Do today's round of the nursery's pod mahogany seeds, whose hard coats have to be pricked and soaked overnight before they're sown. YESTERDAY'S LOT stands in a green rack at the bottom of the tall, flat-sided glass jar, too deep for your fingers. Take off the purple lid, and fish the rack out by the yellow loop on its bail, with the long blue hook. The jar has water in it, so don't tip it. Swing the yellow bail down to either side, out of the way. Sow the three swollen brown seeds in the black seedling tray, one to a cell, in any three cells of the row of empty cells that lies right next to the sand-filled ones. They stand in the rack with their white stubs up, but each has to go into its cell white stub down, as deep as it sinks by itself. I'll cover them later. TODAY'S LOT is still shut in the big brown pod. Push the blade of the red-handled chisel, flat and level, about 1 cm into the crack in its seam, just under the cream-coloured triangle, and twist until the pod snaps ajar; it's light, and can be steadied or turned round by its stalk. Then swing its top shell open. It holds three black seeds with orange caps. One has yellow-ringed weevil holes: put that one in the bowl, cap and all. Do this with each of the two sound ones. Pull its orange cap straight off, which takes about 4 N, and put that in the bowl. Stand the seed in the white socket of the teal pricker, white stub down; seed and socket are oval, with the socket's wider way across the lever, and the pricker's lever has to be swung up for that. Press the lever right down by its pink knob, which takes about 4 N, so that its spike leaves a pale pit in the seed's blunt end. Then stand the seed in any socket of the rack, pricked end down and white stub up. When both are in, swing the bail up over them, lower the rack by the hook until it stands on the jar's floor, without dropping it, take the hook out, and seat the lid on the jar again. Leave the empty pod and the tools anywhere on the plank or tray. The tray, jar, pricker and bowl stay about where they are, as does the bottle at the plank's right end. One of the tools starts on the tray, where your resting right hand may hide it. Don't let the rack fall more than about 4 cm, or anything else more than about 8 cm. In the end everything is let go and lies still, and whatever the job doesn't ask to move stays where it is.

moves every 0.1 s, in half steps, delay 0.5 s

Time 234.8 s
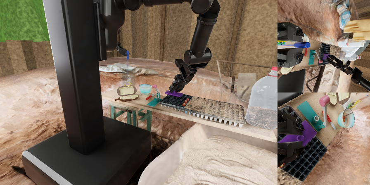C518 R565585501485576563597500524018e567461422 L479524576573558464458497409017e358451573

L501448502
L499460502
L499466502
L499472502
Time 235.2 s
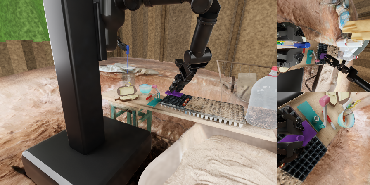C518 R565585501485576563597500524018e567461422 L479513577573558464458497409017e356448572

L499478502
L500482500
L498484499
L498484499
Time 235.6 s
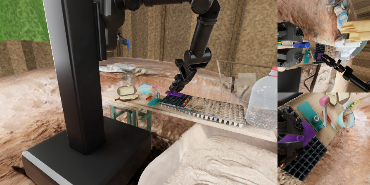C518 R565585501485576563597500524018e567461422 L479505577574557464458497409017e355446571

L498484499
L498484499
L498492499
hold
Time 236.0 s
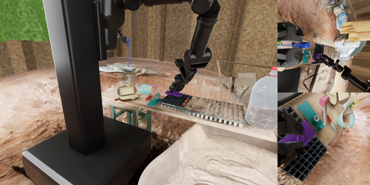C518 R565585501485576563597500524018e567461422 L480500577574557464458497409017e355445570

hold
hold
R484482518 L472502502509506505490
R470464539 L446504505518510509490
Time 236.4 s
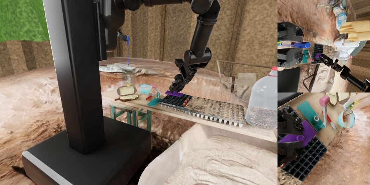C518 R565585501485576563597500524018e567460422 L480498578574557464458497409017e354444570

R466460544504498501490 L451502511517510507490
R466460544 L460504507517510507490
R467460542500498500490 L459512505519510507490
R460452553 L456514502519512507490
R472464540 L470510504513508506490
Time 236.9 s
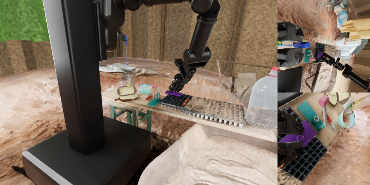C518 R564584503485577562597499524018e567460422 L476498577571561464455500410017e353444569

R471466535501498502490 L479520500513508506490
R468462539 L476532495516512509490
R462450553502496501490 L475538493516512509490
R470464539 L483528493511508505490
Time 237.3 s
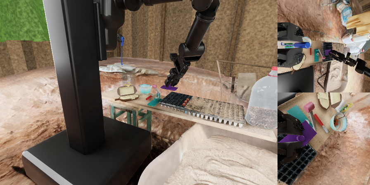C518 R557576511484577562597499525018e567457421 L466500579565569467448508415017e348446565

R470466539 L486534490510510507490
R465462542 L487544488516512509490
R457450554502496501490 L487552486518512509490
R468464539 L491538489510510507490
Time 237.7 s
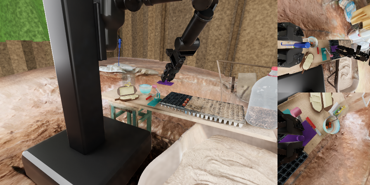C518 R551568520483577562596500527018e568456422 L461505579558576471441515421017e346447563

R467468536 L493540490510510507490
R458470538 L493548488516512509490
R446460551502496501490 L490556483518512509490
R463470535 L491540487512508508490
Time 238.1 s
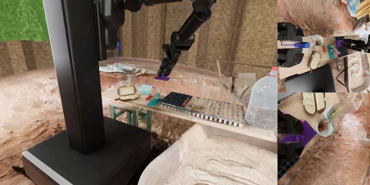C518 R546562527483577562596500527018e568456424 L458512577553581475435520426017e346448562

R460476532 L491542487510510507490
R449482533500498500490 L493550488516512509490
R431476543501494502490 L490558483516514511490
R456482529e500532527 L492540485510510507490
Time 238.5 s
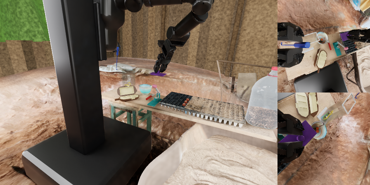C518 R538555535482577561596500528018e570458428 L457520575547586480429523434017e347449563

R453486526e498536529 L491540487510508507490
R440492526500498500490 L491548487516512509490
R424490532 L490556483518514509490
R452492524 L492540485510510507490
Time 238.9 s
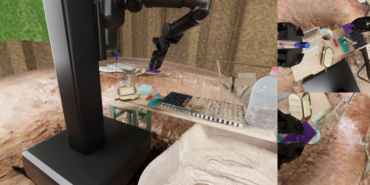C518 R529551542481577561596500530018e571462435 L455529574541590487423526442017e349449565

R452492524 L490540485510510507490
R444492528500498500490 L491548489516510509490
R430488534 L489556480516512511490e546500534
R455492525 L492540483510510507490
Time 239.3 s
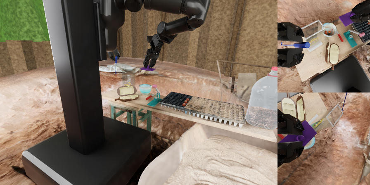C518 R517548549480577561595500531018e571470444 L454540572534594495417528452017e352450569

R454492524500496500490 L492540485512510508490
R446494528 L493548490516512509490
R430490532e470546562 L488558478516514511490
R455496520e474536538 L490540485510510507490
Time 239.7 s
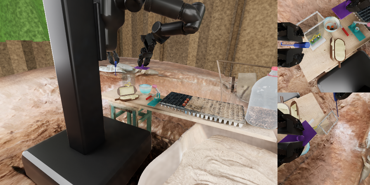C518 R507547554479576561595500532018e570476453 L452547570530596502413528459017e357450572

R452496522499498502490 L489546480512512508490
R446496528 L490560485520514510490
R443492525 L486560477515514513490
R472498511 L487562480518516511490
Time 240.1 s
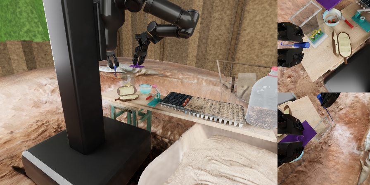C518 R497545560479576561594499534018e567481464 L451556568525596510409527468017e367451578

R494502500 L488568484522516510490
R501502498 L486560477516514511490
R499502498 L486560477518514511490
L490566485521516512490
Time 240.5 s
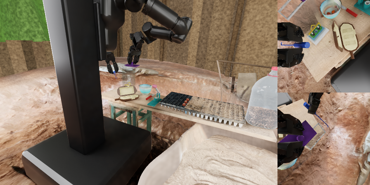C518 R485543565478576561594500535018e561487473 L449567565519596520405523480017e383458583

L488560478516516511490
L489558480518516511490
L489566482521516512490
L492556479518514509490e524578453
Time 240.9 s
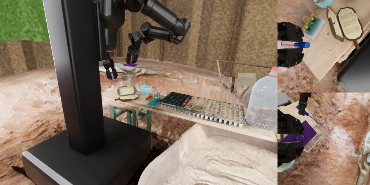C518 R485543566478576561594500534018e560488476 L447577563515594531402519491017e398468584

L487558482518514509490
L486568483522516510490
L492554483514514508490
L496538486507508504490
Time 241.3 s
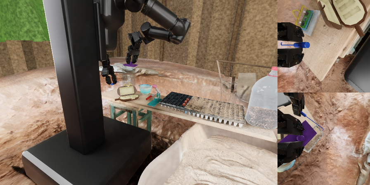C518 R484543566478576561594500535018e560488476 L445589561512590543401511504017e414481578

L498534493508506502490
L498536493e469532478
L497536495e452526486
L497520503500498500516
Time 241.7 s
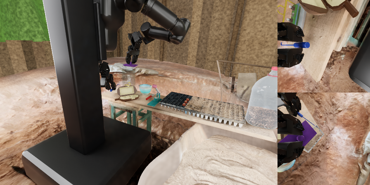C518 R484543566478576561594500535018e560488476 L443601558510584554401503514017e419496568

L501506498500498500516
L502500499501500498514
L500500500500500500507e466504501
L501486496e465500507
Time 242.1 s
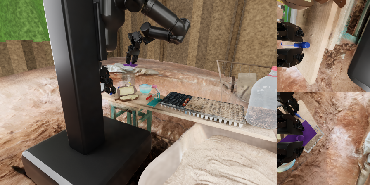C518 R484543566478576561594500535018e560488476 L443608556511582557402500518017e418502563

L496476499
L504474493
L502484499
L505486497e467500505
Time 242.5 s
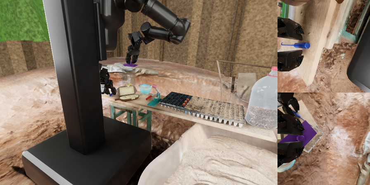C518 R484543566478576561594500535018e560488476 L443610556510582556402500518030e414503562

L503484497e457500504
L497484497
L499484496
L501484498
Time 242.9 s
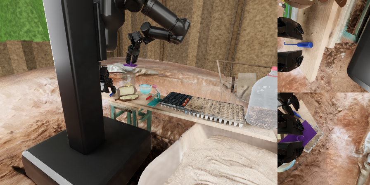C518 R484543566478576561594500535018e560488476 L442606556509582557401500517031e410503564

L502486501e466498503
L502492501e466502501
L498496501
hold
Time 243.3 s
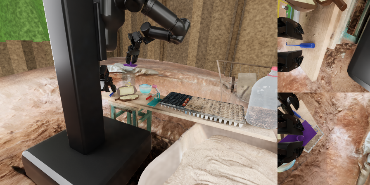C518 R484543566478576561594500535018e560488476 L442603555510582556401500517031e406502565

hold
hold
hold
hold
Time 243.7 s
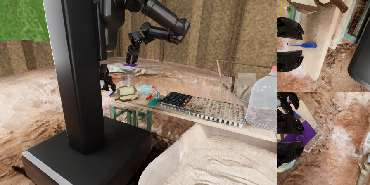C518 R484543566478576561594500535018e560488476 L442602555510582556401500517031e403502565

hold
hold
hold
R490502528 L491486502
R480504557 L480470503
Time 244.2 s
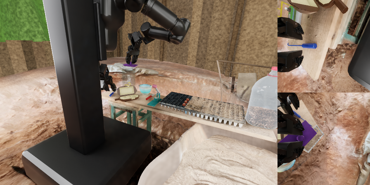C518 R484543566478576561594500535018e560488476 L442602555510582557402500517031e403502565

R478504569 L478462504
R485506566 L478462504e458482515
R492518541 L478462504e449482512
R499528518 L476464505
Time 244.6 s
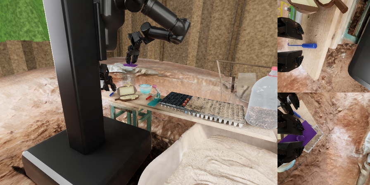C518 R483544567478577560594500535018e558489479 L442601554510582557402500518031e402501566

R503526505 L489478503
R498520499 L497492503
R499514502 Le478500496
R500516500 Le474502495
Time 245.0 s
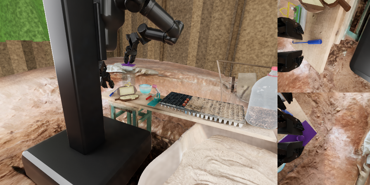C518 R479545578477576561594500535018e554490487 L438594555510582557402500518031e398499568

R500510500
R500506500
R501504498498500499519
R501504498500500500519
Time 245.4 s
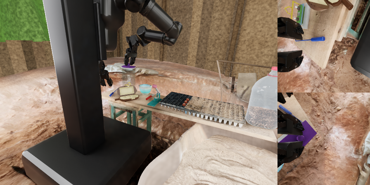C518 R479550580478576561594500535018e552491487 L435590555510582557402499518031e393497569

R505476491500500500517e504502493
R507450481500500500508
R510434480502500501527
R511440482502500501525 Le483502495
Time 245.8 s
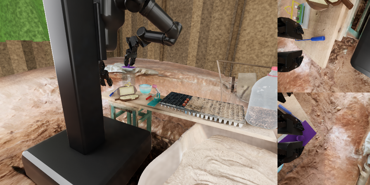C518 R479551580478576561594500535019e552491487 L435590555510582557402500517031e391497569

R512450487502500499519 Le481502494
R510460488502500499508
R507468490
R509474492
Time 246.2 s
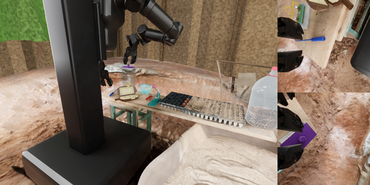C518 R480544576477577560594501535041e554490486 L435590555510582557402500517031e390497569

R508478494
R507482496
R506484495
R506484495 Le483502495
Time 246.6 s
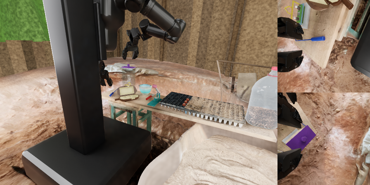C518 R481536573477577560594500535060e556488485 L435590555510582557402500517031e389497568

R506484495 Le481502494
R507486498
R506492500
R504496501
